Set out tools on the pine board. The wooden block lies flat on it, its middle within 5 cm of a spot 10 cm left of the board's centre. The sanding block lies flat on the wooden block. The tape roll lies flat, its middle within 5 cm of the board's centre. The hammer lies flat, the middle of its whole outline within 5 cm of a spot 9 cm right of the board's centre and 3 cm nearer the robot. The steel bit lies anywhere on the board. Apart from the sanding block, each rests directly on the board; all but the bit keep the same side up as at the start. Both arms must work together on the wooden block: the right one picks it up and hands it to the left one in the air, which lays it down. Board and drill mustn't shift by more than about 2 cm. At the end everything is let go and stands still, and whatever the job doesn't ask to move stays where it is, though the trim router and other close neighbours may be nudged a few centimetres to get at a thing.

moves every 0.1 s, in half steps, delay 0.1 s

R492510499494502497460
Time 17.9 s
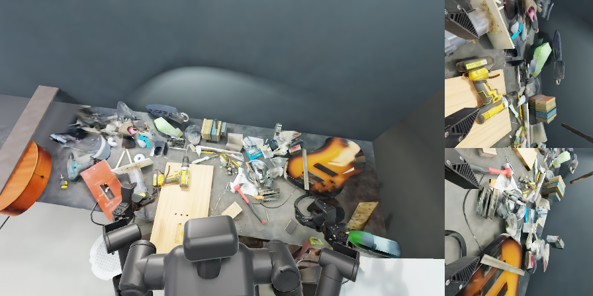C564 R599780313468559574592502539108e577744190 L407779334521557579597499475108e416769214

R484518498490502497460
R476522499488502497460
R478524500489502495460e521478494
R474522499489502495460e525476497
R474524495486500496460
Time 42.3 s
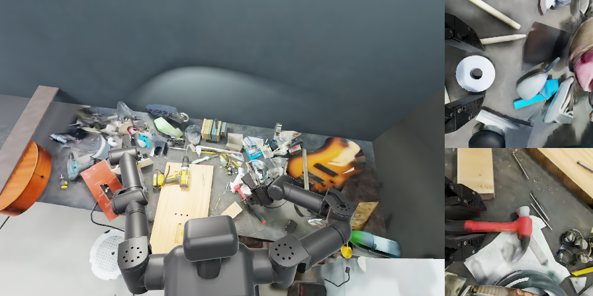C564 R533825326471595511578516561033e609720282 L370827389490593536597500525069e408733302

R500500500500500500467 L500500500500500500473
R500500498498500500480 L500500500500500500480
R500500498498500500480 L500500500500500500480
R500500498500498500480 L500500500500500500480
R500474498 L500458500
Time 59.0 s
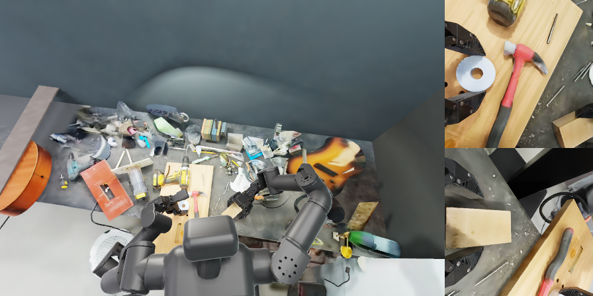C564 R513826306455579458433501574084e589708306 L448820314534592517543500410063e392762233

R496500502502500502460 L500502496500500500514
R496498502500500500463 L500500498500500500512
R498498502500500500479 L502498504500500500505
R498498502500500500479 L502498504
R498498502500500500479 L500498504
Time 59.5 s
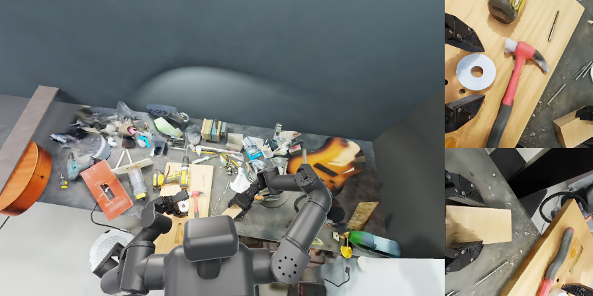C564 R513826306454579459433500575062e589708306 L448820313534593516543500410075e392762233

hold
Le506504497
R487466505500506502490 L514472504502508496520e499500506
R479432508500514502490 L530446501503516492520
R466432514498526504490 L537442508507522491516
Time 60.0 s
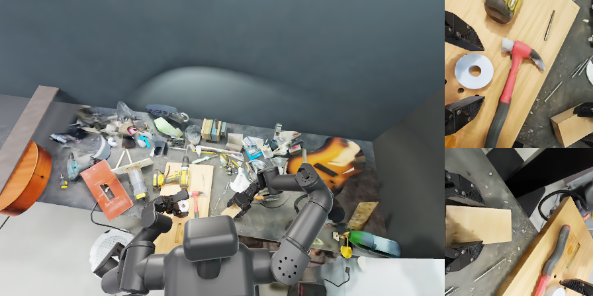C564 R511820307452578461437500578062e591706305 L451815313538592515538499408089e392762234

R456448517497536506490 L541454509507526489506
R452456515497538506490 L542462507503524488500
R450454515497538508490 L537462510503522490500
R448454516499538508490 L539462510505524489500
R450456517497538506490 L542464507503524488500
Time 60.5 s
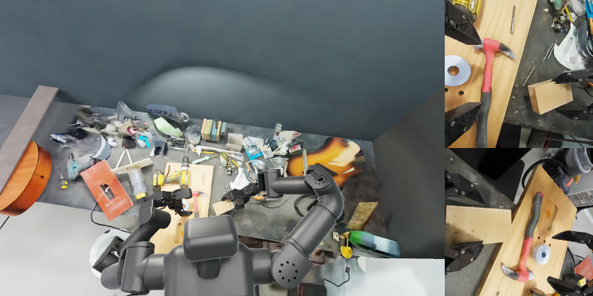C564 R499808312437575479468500595062e596699301 L462805314550586508517500401096e391762240

R448454514497536508490 L539464508503522488500
R448454516499538508490 L541464509503522488500
R446452512499532506490 L544462507501516492500
R443448508501524506490 L547458507500510496500e506496557
R455460505502512504490 L540468504502506498500e499492548
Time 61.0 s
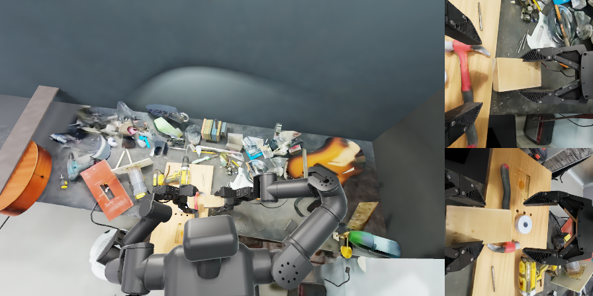C564 R486797316430571499499500600062e597697301 L473796315558582500502499400096e393762247

R472474497e482484514 L524478503
R488488501 L510490499
R496496500 L504494500
hold
hold
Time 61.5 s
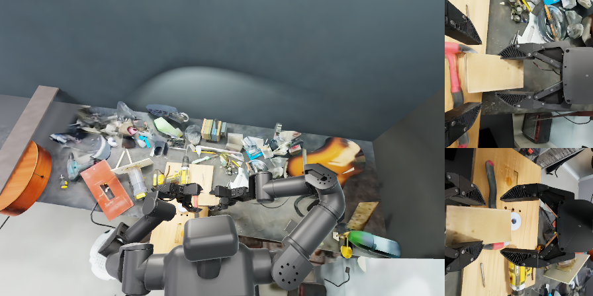C564 R482794316429571500500500600062e595695302 L476794316557582501500500400096e393762253

hold
L500500500500500500460
L500500500500500500460
L500500500500500500460
L500500500500500500468
L500500500500500500479
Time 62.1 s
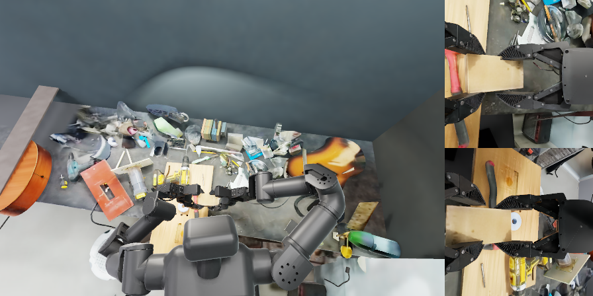C564 R482794316429571500500500600062e595695302 L476794316557582501500500400061e393762253

L500500500500500500479
L500500500500500500479
R500500500500500500525
R500500500500500500525
R500500500500500500521
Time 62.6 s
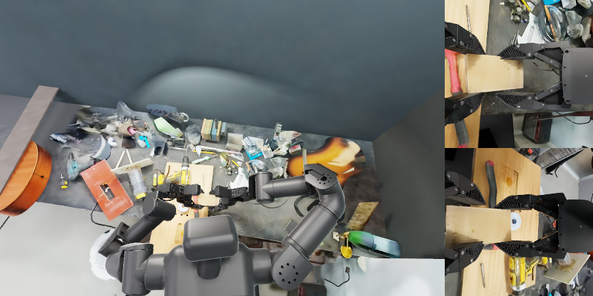C564 R482794316429571500500500600077e595695302 L476794316557582501500500400061e393762253

R500500500500500500509
hold
hold
hold
hold
R512502499500502500476 L488504499
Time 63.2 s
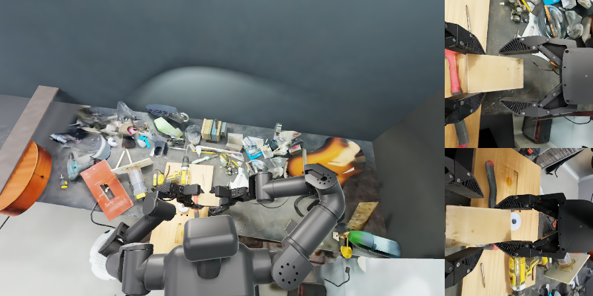C564 R482794316429571500500500600085e595695302 L476794316557582501500500400061e393761252

R524502501500502500476 L476506499498500498490
R532502500500502498481 L468510498
R530500499500502500493 L466512502500500500490
R530500499 L468512498e472482481
R532502502500504500500 L466512498e472480481
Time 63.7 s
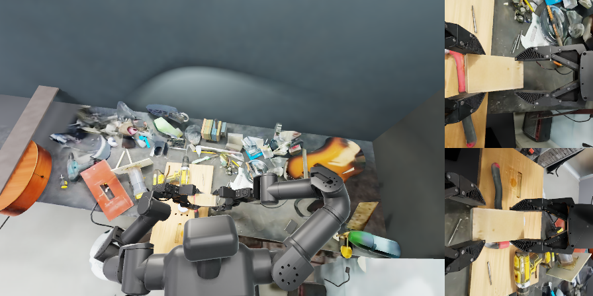C564 R488794316429571501501500600062e600695298 L471795316559581500499500400061e390760248

R532502502 L466512498500500500490
R532502500500504498500 L466512498
R522502498 L474510499498500500490
R523502496498508500500 L476508501500500498490
R527506495498514500500 L472508499
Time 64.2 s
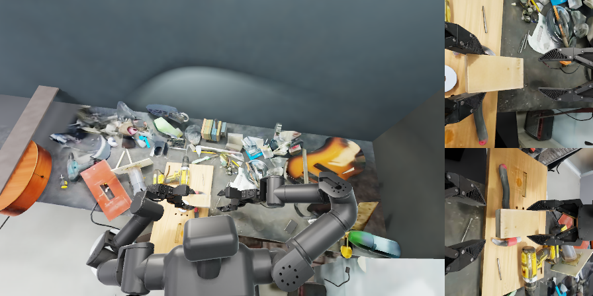C564 R495794316430571504505500600062e605695292 L465796315560580499498501400061e386757243

R531508491500516500500 L466512498500500500490
R529506489500516500500 L466512498
R529508491498516500500 L466512500498500500490
R521506494498510500500 L474508501
R521506494500512500500 L476508501500500500490
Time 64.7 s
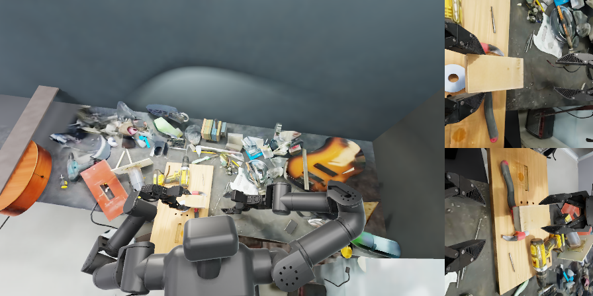C564 R502796314431571512517500598062e611697284 L457799315560580499498500400061e383755239

R525506493500516500500 L472508499
R530508487498518500500 L466512498498500498490
R529508489498518500500 L466512498
R523506491498514500500 L472510499
R523506493500516500500 L472508499500502500490
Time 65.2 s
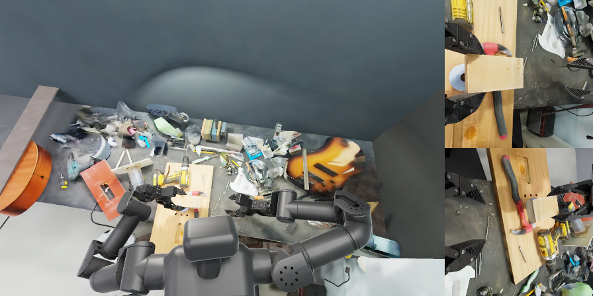C564 R508797313433571522531500595062e616700275 L451800315562579498497500400061e381753236

R525506493500518500500 L470508499
R528510487498518500500 L466512500
R528510487498518500500 L468510498500500498490
R523508489498514500500 L472508499
R523508489498514500500 L472510499
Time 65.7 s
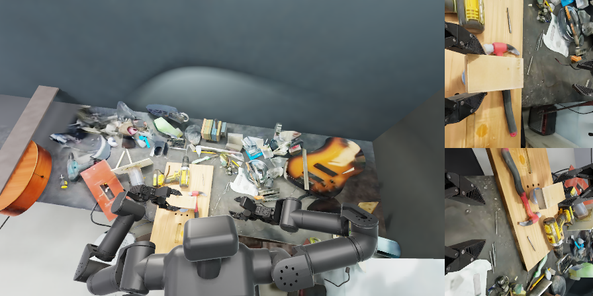C564 R514799311438571531545500589062e620703264 L445802315563578498496501400061e380751234

R527508491500518500500 L470510499
R527508489498518500500 L468510498498500498490
R528510487498518500500 L468510498
R523506493500516500500 L472508499
R523508489498516500500 L472508499500502500490
